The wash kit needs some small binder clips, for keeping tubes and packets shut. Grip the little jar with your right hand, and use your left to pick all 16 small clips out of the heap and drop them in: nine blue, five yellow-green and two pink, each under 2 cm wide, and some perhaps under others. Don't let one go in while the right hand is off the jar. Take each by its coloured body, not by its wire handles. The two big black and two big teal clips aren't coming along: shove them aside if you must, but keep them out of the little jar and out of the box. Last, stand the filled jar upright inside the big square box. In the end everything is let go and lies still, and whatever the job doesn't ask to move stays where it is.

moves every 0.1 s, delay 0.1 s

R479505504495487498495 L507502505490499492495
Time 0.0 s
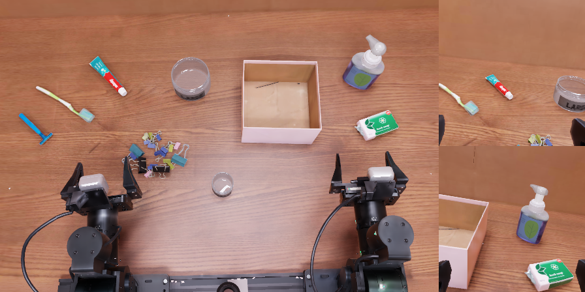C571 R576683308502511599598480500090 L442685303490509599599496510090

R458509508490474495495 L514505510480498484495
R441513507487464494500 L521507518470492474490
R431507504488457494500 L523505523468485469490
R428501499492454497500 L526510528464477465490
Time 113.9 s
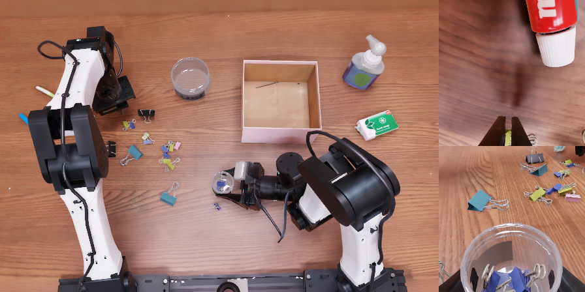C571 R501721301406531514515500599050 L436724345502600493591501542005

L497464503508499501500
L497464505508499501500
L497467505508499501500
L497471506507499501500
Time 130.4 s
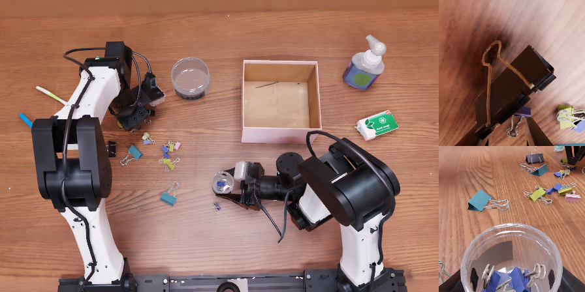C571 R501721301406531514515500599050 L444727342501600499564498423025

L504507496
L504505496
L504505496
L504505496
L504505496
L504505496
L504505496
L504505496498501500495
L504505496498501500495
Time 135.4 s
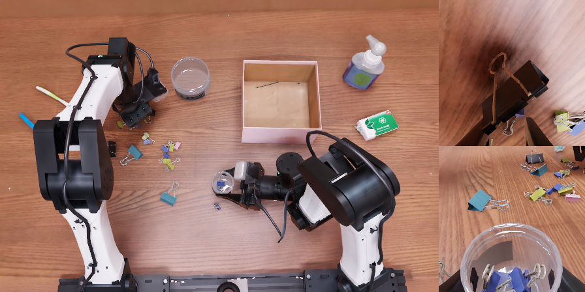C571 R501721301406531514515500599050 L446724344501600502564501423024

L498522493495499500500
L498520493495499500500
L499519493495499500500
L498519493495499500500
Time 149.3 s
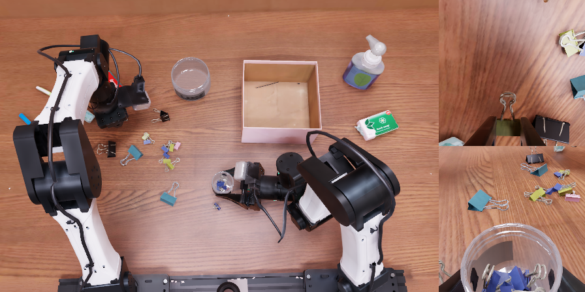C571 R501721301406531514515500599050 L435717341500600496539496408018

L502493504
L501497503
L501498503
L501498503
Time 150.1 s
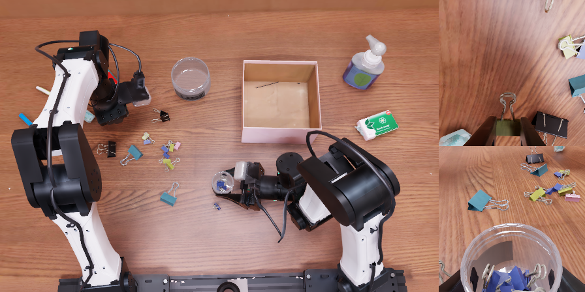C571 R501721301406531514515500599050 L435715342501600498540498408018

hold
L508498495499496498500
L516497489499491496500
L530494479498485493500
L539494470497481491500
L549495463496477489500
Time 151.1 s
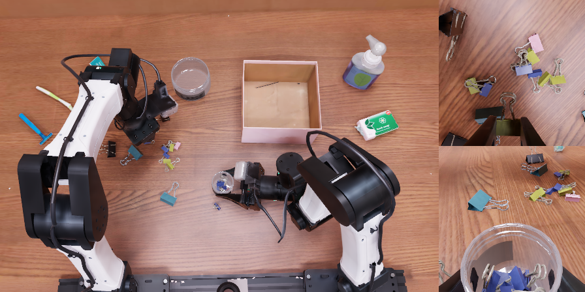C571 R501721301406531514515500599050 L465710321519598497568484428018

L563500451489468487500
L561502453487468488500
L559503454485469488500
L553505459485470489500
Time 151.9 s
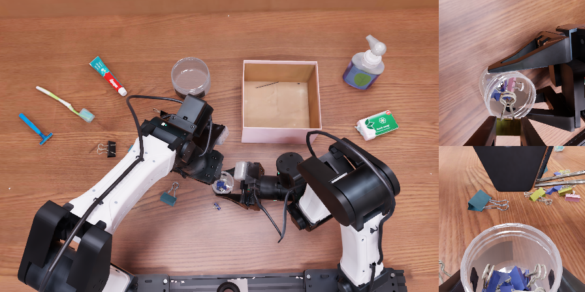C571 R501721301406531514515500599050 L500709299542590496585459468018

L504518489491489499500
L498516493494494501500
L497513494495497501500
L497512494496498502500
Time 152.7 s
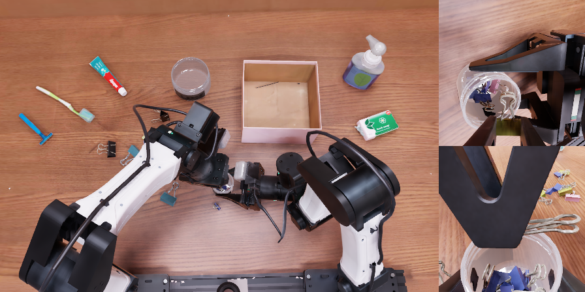C571 R501721301406531514515500599050 L502711297545589494587455479018

L498508497
L498507498
L498505499
L499502500
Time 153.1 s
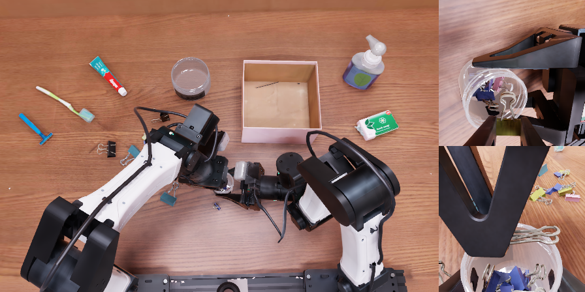C571 R501721301406531514515500599050 L502713296543590493587456480018

hold
hold
hold
L500500501501500500514
L500500501501500500509
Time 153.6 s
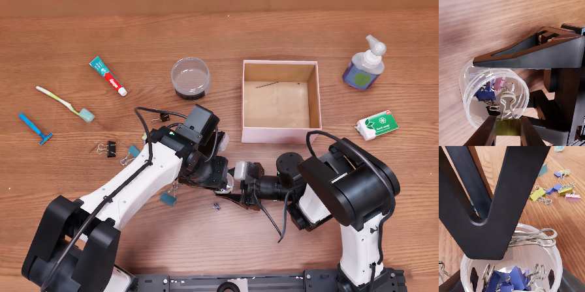C571 R501721301406531514515500599050 L502713296544590493587456480026

hold
hold
hold
hold
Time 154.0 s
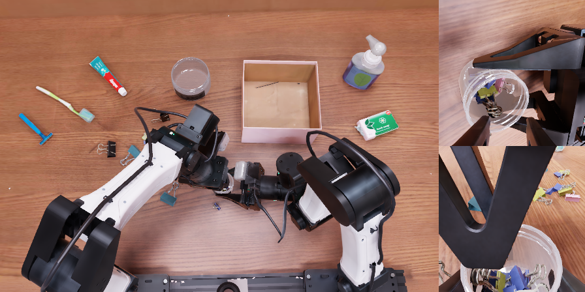C571 R501721301406531514515500599050 L502713296544590493587456480027

hold
L488494506502503505500
L477489511504506510500
L460481523508511516500
L449476536513514518500
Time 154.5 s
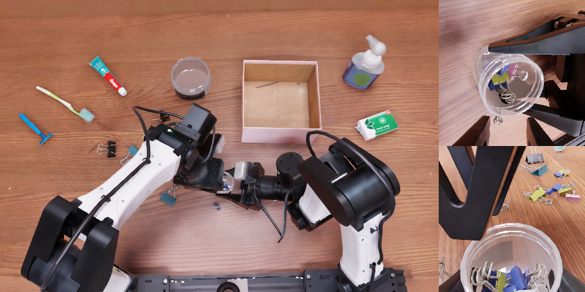C571 R501721301406531514515500599050 L493710297533594490591466476027

L440480541514517521500
L435485541512520523500
L442492535510520522500
L450496530508519521500
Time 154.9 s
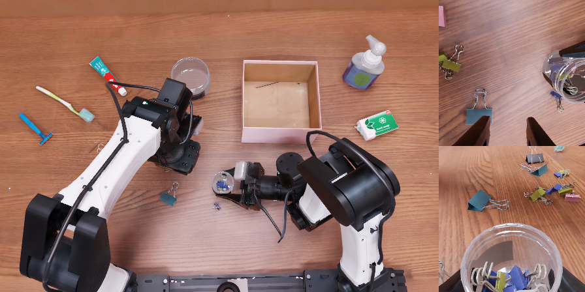C571 R501721301406531514515500599050 L475706307514599496592485463027

L469513519505514515500
L483528513504510509500
L491531505502506505500
L492528497498503504500
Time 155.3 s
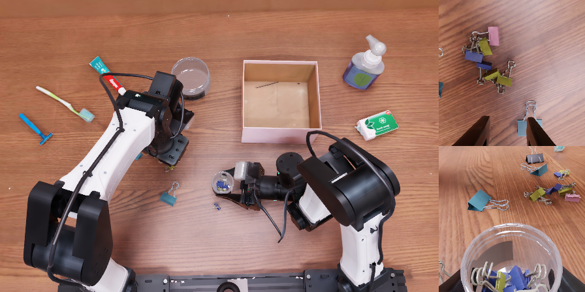C571 R501721301406531514515500599050 L469713312503600499588497453027

L494515498498502503500
L495506500
L496502500
L496501501
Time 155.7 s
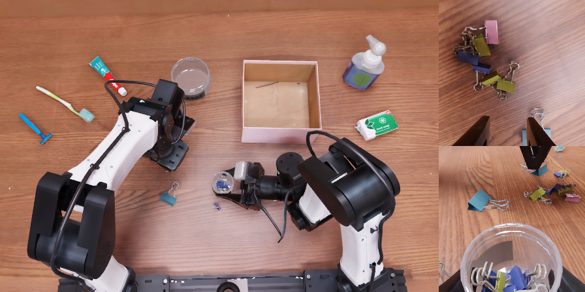C571 R501721301406531514515500599050 L468715312502600498588497452027

L496501501
L496501501
L497501501
hold
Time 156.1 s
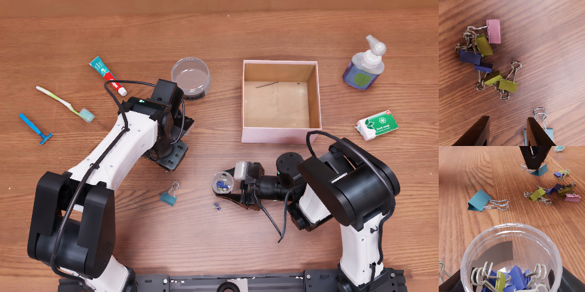C571 R501721301406531514515500599050 L468716312501600498587498451027

hold
hold
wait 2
L501509501500499500500
L502519501501498500500
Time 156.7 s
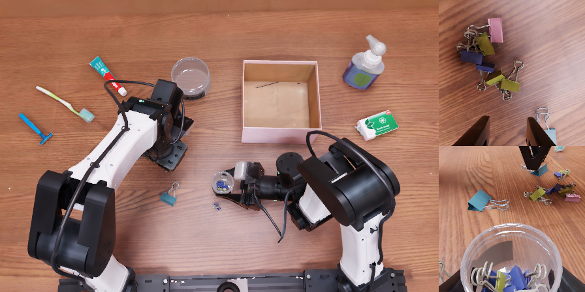C571 R501721301406531514515500599050 L467716312501600498587498451027

L501527499
L500531494
L500525494
L500519495
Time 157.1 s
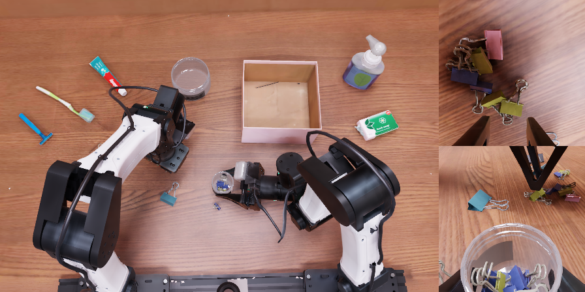C571 R501721301406531514515500599050 L467725313501600499587499451027

L500512496
L501508497
L501505497
L501503497
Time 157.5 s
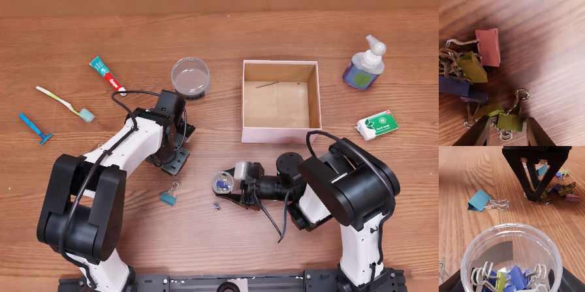C571 R501721301406531514515500599050 L467728313501600499587499451027

L501503497
L501503497
L500502498
hold
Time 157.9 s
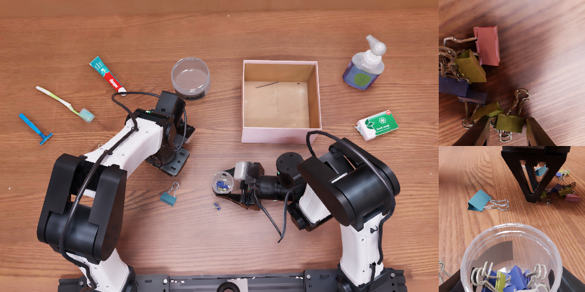C571 R501721301406531514515500599050 L467728312501600499588499452027

L500500499500499500495
L500500499499500500495
L500500500500500500490
L501500500500500500490
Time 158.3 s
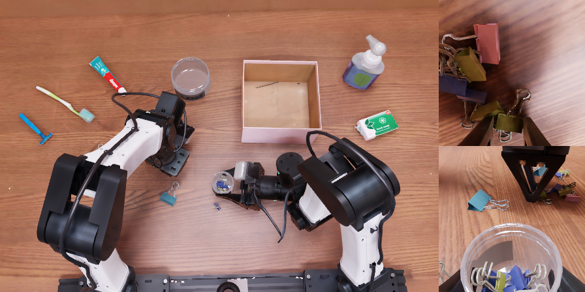C571 R501721301406531514515500599050 L467728312501600498588499453020

L501499500500500500492
L500500500500500500495
L500500501500500500495
L502493506500500500505
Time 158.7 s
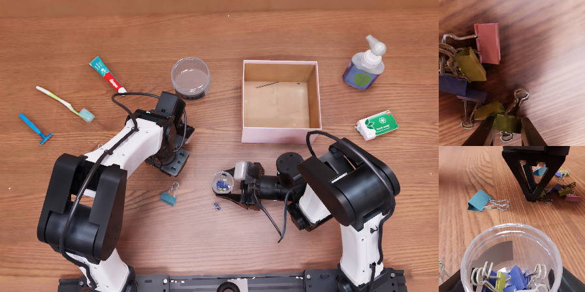C571 R501721301406531514515500599050 L467728312501600498588499453019

L504486512
L505476514
L505470513
L506469505503500499500
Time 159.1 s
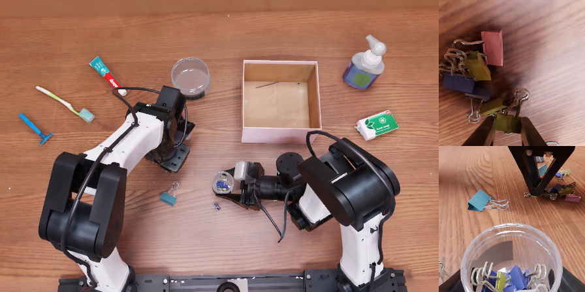C571 R501721301406531514515500599050 L468724313500600495588498453019

L509466500504500498500
L510468499506500498500
L510471500507501497500
L508479502506500498500
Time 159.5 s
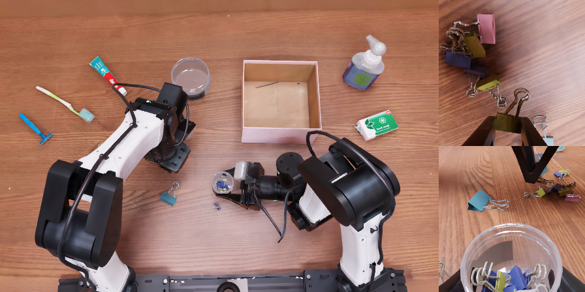C571 R501721301406531514515500599050 L469719311500600495588498453019

L505484502504500498500
L504488503503500498500
L504488503503501498500
L504488504504501498500
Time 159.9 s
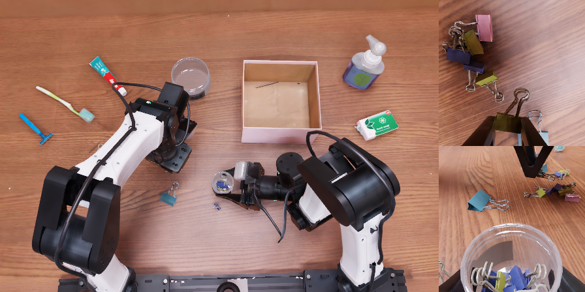C571 R501721301406531514515500599050 L469718310500600496588498453019

L504488504504501499500
L504489504504501499500
L503492504
L502495503
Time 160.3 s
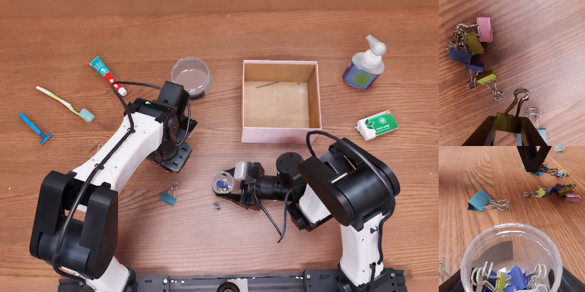C571 R501721301406531514515500599050 L470715311501600498588499453019

L501498502
hold
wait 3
L508496496499488496500
L515493492498476492500
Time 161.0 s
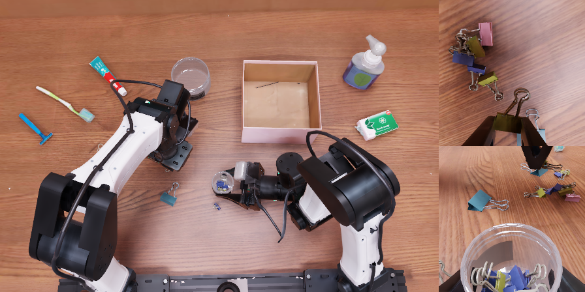C571 R501721301406531514515500599050 L470715311501600499589499454019

L528489486495462487500
L538487481492452484500
L546489474487444481500
L550492470483440480500
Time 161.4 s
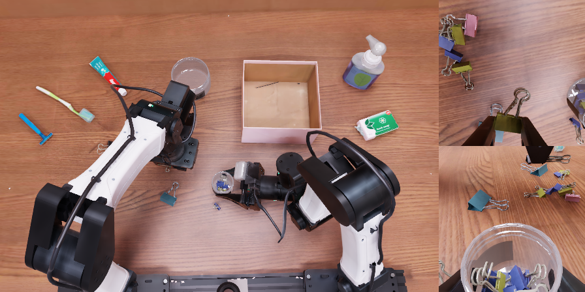C571 R501721301406531514515500599050 L481710306515599500599485492019

L549498467478439481500
L548503469475440482500
L540508474473445484500
L532510478473451486500
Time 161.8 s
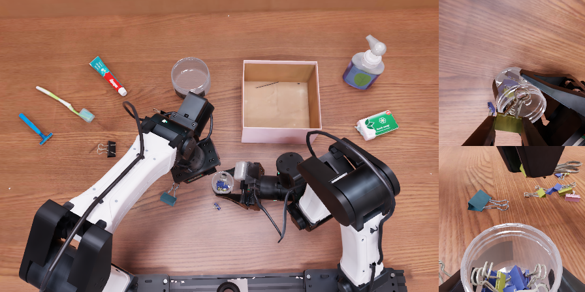C571 R501721301406531514515500599050 L499708299535594499583470547019

L517514483478466491500
L507516486484480496500
L501514489490490498500
L500512491493495500500
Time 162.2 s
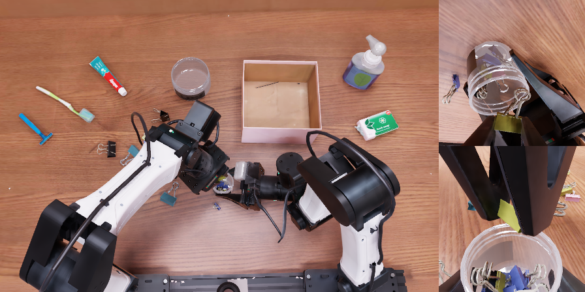C571 R501721301406531514515500599050 L505709297543590497564472572019

L499511491494497500500
L499511492495499500500
L498511492496499500500
L498511492496500500500
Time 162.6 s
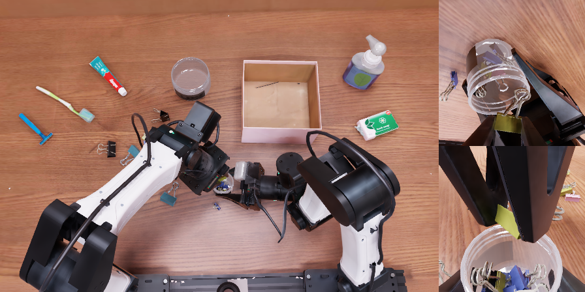C571 R501721301406531514515500599050 L505710296543590497562473573019

L498509494496500501500
L499506497
L499505498
L499505498
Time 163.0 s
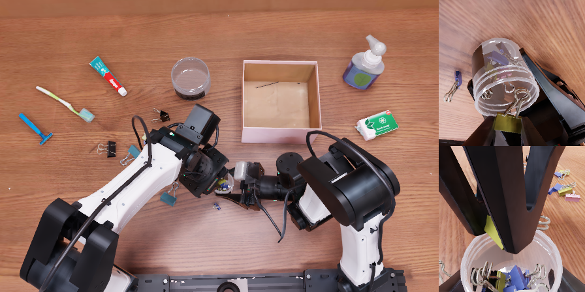C571 R501721301406531514515500599050 L505711295543590495562474574019

L499503498
L499502499
hold
hold
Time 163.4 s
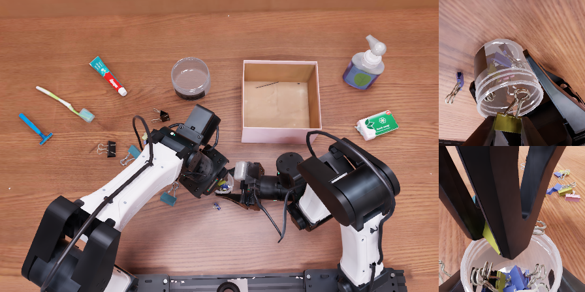C571 R501721301406531514515500599050 L505712294543590494562475574019

hold
hold
L500500500500500500514
L500500500500500500507
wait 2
